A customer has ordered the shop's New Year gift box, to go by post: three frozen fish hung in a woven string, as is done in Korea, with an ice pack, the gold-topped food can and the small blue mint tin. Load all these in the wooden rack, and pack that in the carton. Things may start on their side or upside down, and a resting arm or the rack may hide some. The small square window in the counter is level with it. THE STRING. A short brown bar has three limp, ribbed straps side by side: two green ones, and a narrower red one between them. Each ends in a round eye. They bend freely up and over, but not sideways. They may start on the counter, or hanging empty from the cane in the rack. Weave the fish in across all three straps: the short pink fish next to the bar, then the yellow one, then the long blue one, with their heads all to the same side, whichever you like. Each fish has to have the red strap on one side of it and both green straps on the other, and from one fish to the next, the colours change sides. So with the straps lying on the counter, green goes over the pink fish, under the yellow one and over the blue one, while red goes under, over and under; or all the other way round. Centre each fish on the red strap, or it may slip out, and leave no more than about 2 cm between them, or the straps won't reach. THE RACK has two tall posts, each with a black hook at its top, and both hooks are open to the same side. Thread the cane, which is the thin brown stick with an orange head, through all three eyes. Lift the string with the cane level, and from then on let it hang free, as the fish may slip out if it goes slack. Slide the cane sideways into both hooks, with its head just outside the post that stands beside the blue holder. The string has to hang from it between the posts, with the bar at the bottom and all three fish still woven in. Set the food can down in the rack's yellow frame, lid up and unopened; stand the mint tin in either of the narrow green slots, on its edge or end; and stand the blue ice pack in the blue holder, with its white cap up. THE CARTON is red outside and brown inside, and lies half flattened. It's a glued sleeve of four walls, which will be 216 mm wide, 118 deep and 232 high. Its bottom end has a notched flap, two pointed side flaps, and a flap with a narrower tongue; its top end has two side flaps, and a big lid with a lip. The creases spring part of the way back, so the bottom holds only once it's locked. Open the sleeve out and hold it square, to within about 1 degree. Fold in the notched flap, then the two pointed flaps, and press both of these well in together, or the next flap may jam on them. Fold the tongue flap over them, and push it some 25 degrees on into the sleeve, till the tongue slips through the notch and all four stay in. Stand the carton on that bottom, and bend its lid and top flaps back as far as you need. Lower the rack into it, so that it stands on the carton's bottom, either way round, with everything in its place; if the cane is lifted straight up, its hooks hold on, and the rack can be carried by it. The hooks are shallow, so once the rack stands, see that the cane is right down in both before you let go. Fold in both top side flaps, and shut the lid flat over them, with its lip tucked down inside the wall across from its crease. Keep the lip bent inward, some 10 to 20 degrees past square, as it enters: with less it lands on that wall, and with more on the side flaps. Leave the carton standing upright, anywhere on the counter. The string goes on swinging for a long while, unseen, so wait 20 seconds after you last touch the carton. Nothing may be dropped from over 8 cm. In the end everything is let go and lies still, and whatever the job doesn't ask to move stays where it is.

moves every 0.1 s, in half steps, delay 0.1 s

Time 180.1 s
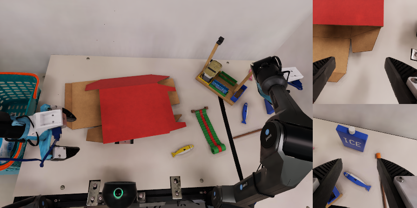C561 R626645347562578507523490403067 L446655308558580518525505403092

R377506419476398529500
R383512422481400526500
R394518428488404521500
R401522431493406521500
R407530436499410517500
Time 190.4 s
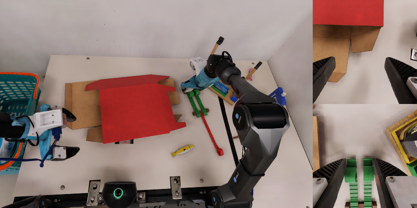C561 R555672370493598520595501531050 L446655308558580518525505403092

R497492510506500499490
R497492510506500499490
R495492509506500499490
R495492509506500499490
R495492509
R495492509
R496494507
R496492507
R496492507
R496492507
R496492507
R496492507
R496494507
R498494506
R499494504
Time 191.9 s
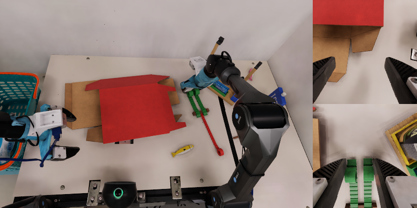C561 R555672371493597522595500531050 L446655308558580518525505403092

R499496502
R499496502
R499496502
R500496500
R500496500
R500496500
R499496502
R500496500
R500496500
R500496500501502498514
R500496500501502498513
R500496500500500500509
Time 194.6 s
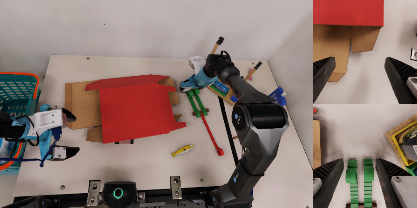C561 R554671371493597522595500531061 L446655308558580518525505403092

R503442487496500499500
R504414501500502500500
R511390527517506501491
R520376545532510503491
R532358550540514505485
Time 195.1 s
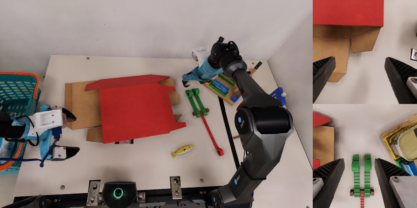C561 R554657372493597524595499532056 L446655308558580518525505403092

R541344547543516504489
R545334540545516506487
R545332530545516506492
R547350521540514505500
R547368515536514504500
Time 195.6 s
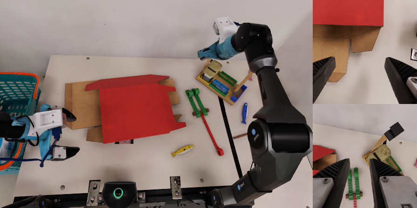C561 R562624381494584553597493522037 L446655308558580518525505403092

R556402520529516503500
R565428528523518504500
R598452548522526505500
R627470563522532505500
R653488569522536505500
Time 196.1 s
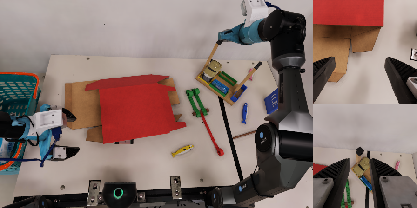C561 R576605387501573568599490509037 L446655308558580518525505403092

R664498566520536504500
R652512548516534503500
R635522531512530505500
R603538520503522505500
R583550516496516507500
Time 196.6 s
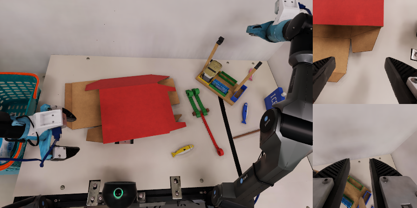C561 R607608396516567573599491486037 L446655308558580518525505403092

R570584516485512509500
R566616518475510511500
R564648511470510514500
R562664507467510514500
R558662499470510514500
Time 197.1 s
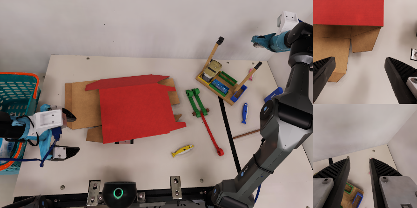C561 R621628399517577561598495479037 L446655308558580518525505403092

R554652495471508513500
R546624491478506511500
R537602489482506509500
R526568493489504507500
R520544498495504503500
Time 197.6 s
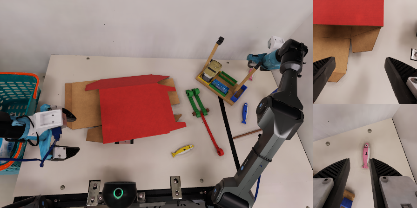C561 R630657397513588545597498475037 L446655308558580518525505403092

R511522499
R507510501
R507506501
R507506501
R507506501
R507504501
R507506501
R506506502
R506504502
R506506502
R506504502
R506504502
R506504502
R506502502
R506502502
R506504502
R506504502
R514516509501506498500
R521530515501510498500
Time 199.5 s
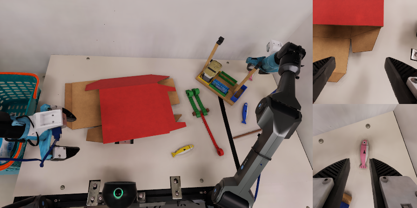C561 R631660397513589543597499475037 L446655308558580518525505403092

R522548521503512500500
R521558522500514500500
R516552521500510500500
R512540520502506501500
R507522514
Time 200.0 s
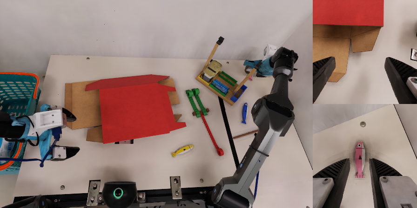C561 R634670400515590542595499469037 L446655308558580518525505403092

R502508510
R499502504
hold
hold
hold
R499502502500502500463
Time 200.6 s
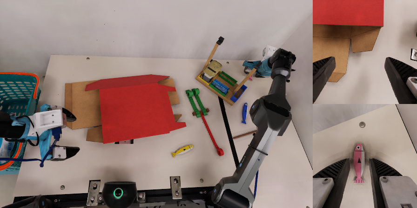C561 R635672401515589543595499469037 L446655308558580518525505403092

R499500502500502500463
R500500503501502498478
R500500503501502498480
R502500501500502500480
R502500501500500500480
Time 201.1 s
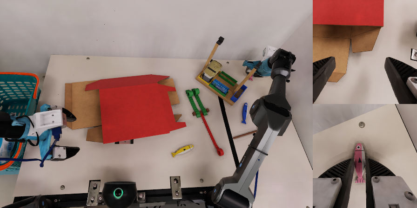C561 R635672401515589543595500467020 L446655308558580518525505403092

hold
hold
hold
hold
R496486492497500500490
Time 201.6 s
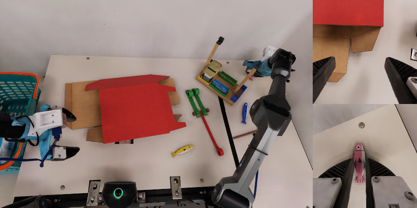C561 R635672401515589543595500467020 L446655308558580518525505403092

R491474482494500501490
R490438481498502499490
R491402485505504497490
R478366498518508494490
R465344505525514495490
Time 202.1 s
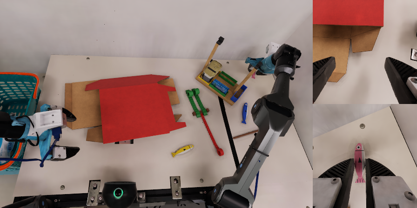C561 R634663399515589542594500466020 L446655308558580518525505403092

R449332502531518497490
R440326500535520498490
R436340486536518501490
R437356476533518504490
R436394468525516508490
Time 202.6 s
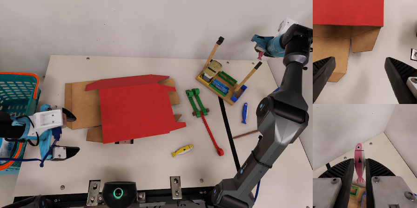C561 R622630398522579557590507456020 L446655308558580518525505403092

R438424462517516511490
R415450445506520521490
R395462429500524528490
R378470409499530536490
R372476394499534538490
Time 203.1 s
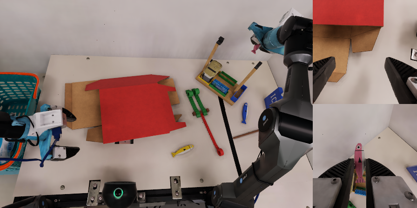C561 R604615388520577560581522445020 L446655308558580518525505403092

R379486382501536537490
R386494374501538537490
R409510381502536535490
R427522390504536532490
R447546417504528524490
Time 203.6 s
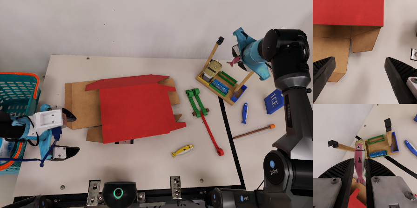C561 R578613363513582556557541428020 L446655308558580518525505403092

R459564443506524518490
R465600458504518514490
R467630462501516514490
R471646447497516513490
R474648431493514512490
